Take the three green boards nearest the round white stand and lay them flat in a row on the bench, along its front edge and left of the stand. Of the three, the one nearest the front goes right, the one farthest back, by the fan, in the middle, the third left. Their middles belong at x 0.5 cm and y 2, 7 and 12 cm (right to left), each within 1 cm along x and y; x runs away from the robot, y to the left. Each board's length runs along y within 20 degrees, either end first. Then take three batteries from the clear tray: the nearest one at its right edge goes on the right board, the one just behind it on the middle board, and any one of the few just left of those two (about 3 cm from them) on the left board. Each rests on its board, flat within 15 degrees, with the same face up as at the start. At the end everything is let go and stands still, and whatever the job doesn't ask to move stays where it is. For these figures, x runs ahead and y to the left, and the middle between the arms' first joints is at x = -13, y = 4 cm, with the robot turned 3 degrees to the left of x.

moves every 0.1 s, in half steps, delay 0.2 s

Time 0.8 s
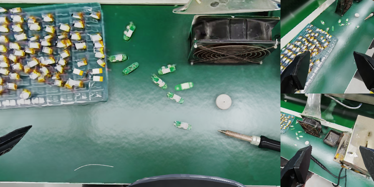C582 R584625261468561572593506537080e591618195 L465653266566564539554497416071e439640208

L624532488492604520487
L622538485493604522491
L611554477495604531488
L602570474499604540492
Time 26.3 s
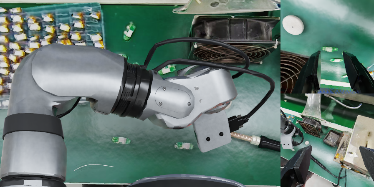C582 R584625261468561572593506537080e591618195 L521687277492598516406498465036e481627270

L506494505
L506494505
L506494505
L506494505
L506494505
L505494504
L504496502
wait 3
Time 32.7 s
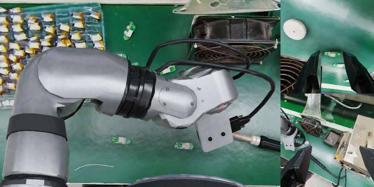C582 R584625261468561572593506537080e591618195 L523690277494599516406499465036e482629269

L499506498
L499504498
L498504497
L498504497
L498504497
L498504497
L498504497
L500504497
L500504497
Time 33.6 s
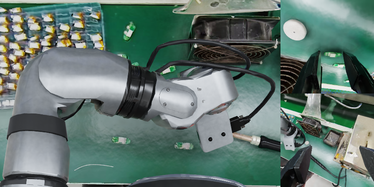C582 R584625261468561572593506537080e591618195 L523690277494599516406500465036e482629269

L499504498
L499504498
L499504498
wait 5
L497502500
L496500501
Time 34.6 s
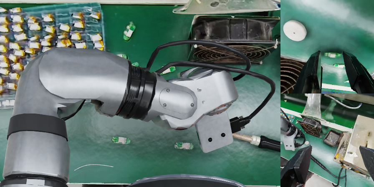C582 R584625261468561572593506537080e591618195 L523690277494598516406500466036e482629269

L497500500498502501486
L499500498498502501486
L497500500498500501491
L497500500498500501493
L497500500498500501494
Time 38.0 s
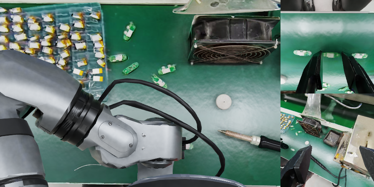C582 R584625261468561572593506537080e591618195 L509690253499600501400499502034e468628268

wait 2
L498482497
L498464497
L485454513
L471458528
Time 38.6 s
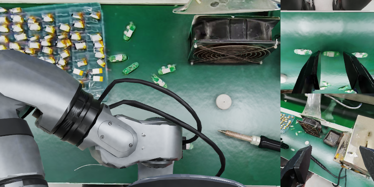C582 R584625261468561572593506537080e591618195 L509689254499600501400499502037e467627268

L447474560497498500494
L434488576496500498494
L419496594497498500494
L419498594496500501500
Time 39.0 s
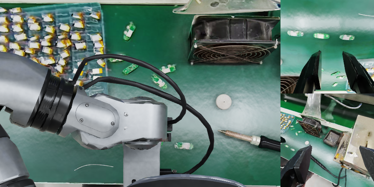C582 R584625261468561572593506537080e591618195 L502683262499600502400499499033e460620267

L433506575
L450512557
L473510531
L486508518e495510496
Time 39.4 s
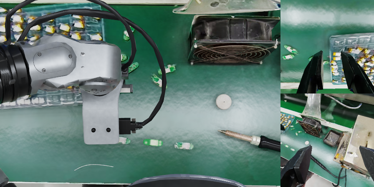C582 R584625261468561572593506537080e591618195 L490683277499600501400499499029e452615262

L496504505e495510496
L500498507
L501494509
L499496506
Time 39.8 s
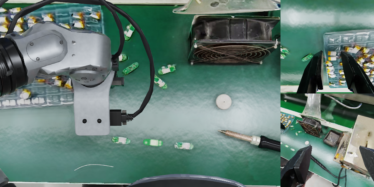C582 R584625261468561572593506537080e591618195 L487685279499600499400499499029e451616262

L501496504
L501496504
L501496504
L501496504
L501496504
L500496503
L500498503
hold
L500498503
hold
L500496503
L500498503
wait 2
L498504504
L496510505
L498516504
L498518501
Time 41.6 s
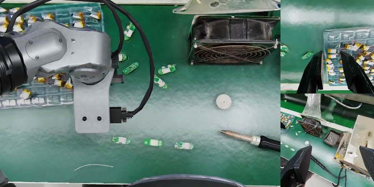C582 R584625261468561572593506537080e591618195 L487685280499600500400499498029e451616262

L499516498
L497512500
L499508498
L499506498
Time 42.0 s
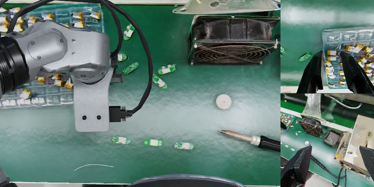C582 R584625261468561572593506537080e591618195 L487688280499600500400499498029e452617262

L500504497
L500504497
hold
hold
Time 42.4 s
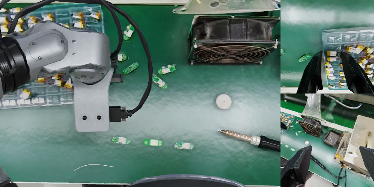C582 R584625261468561572593506537080e591618195 L487688280499600500400499498029e452618262

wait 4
L500500500500500500488
L499500498500500500488
L502500499500500497484
L499500498500500500488
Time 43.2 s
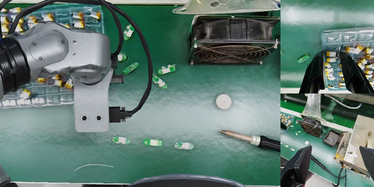C582 R584625261468561572593506537080e591618195 L487688280499600500400499498023e452618262

L497500500500500500493
L497500500498500501495
L496500501498500501495
L496500498500500503495
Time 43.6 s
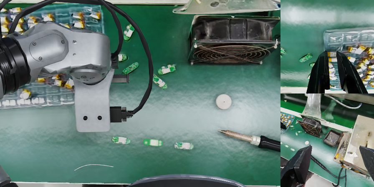C582 R584625261468561572593506537080e591618195 L488688280500600500400500498014e452618262

L497490500501500502504
L497478500
L512472489
L531470478
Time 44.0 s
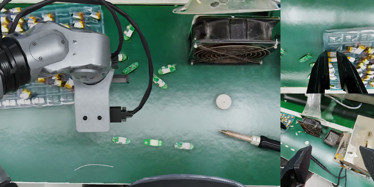C582 R584625261468561572593506537080e591618195 L487688280499600500400499499014e452618262

L565480454500504497500
L587488436500506497500
L607492419500508497500
L609494411499506498500
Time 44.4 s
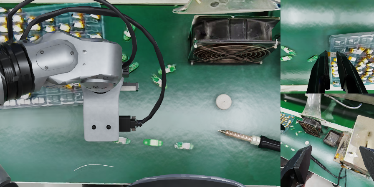C582 R584625261468561572593506537080e591618195 L493685275498600501400498501014e454618263

L607494412e595552526
L597494419499502498500e603546518
L572498446
L553504465503500500500
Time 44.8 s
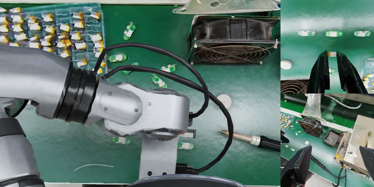C582 R584625261468561572593506537080e591618195 L513685259499600499400499507014e468624269

L524508488
L508508497
L500504503e504488502
Le505488504
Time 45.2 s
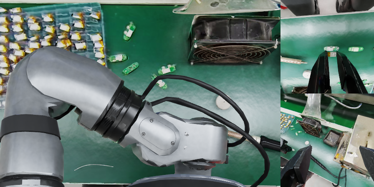C582 R584625261468561572593506537080e591618195 L522685253499600499400499508014e480629269

hold
L499498496
L500498497
hold
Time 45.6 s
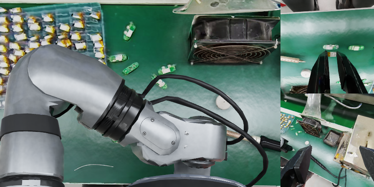C582 R584625261468561572593506537080e591618195 L521686254499600501400499507014e480628270

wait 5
L502506496
L504514495
L502518496
L500518500
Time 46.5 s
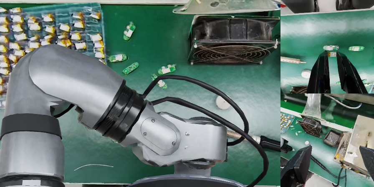C582 R584625261468561572593506537080e591618195 L522686253499600501400499508014e480628270

L500514503
L501510502
L501508502
L501506502
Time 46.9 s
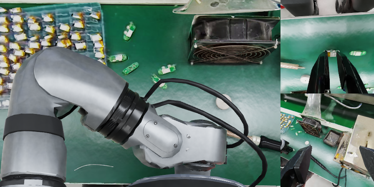C582 R584625261468561572593506537080e591618195 L522688252498600500400498507014e481629269

L500504503
hold
hold
hold
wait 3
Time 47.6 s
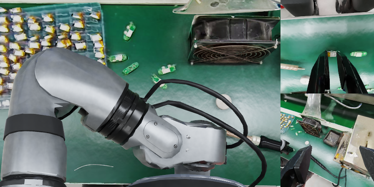C582 R584625261468561572593506537080e591618195 L522689252498600500400498508014e481629269

hold
L501500502502500499514
L500500500500500500510
L500500500500500500506
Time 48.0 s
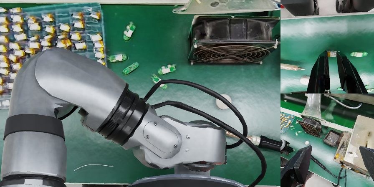C582 R584625261468561572593506537080e591618195 L522689252499600500400499507016e481629269

hold
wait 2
L500482500
L500466500
L490458507
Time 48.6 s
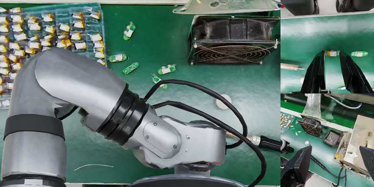C582 R584625261468561572593506537080e591618195 L522689252499600501400499508024e481629269

L479460515
L457474536499498498500
L441486549499498498500e427458498
L423494564498496501500e410456488
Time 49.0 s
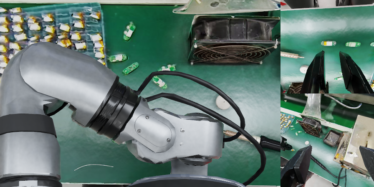C582 R584625261468561572593506537080e591618195 L519683256500600502400499506024e476625270

L414498566496500501500
L407500576496496501500
L408498577
L416498572498498501500
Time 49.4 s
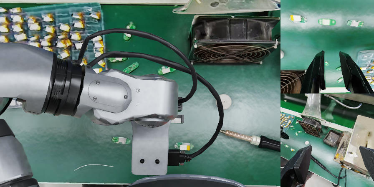C582 R584625261468561572593506537080e591618195 L505683268499600502400499502024e462619268

L424498569
L442504553500498500500
L457508543
L476508525
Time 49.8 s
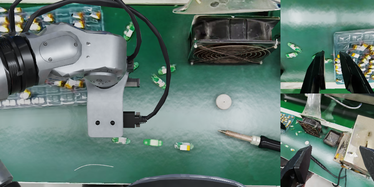C582 R584625261468561572593506537080e591618195 L491683279499600499400499500024e454615263

L486508512e495512496
L496504505
L499498506
L500492510
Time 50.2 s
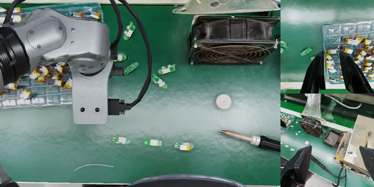C582 R584625261468561572593506537080e591618195 L487685282499600499400499500024e453616263

L500494507
L499494506
L499496506
L499496506
L499494506
L499494506
L499494506
L499494506
L499494506
L499496506
L499496506
L499494506
L499494506
L499496506
L499496506
L499494506
L499494506
L499494506
L499496506
L499496506
L499494506
L499494506
L497502507502496499500
L497506510502494499500
L496512508502494499500
L499512508
